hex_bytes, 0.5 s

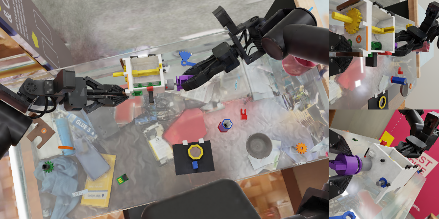R 59 909 265, -82 32 -47, -7 77 64, 39. L -118 898 223, 86 50 9, 10 0 -99, 7. Camera 961, 0 98 20, 100 0 0

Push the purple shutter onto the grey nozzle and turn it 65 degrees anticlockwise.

815806842800800800FFF800800800800800800FFF
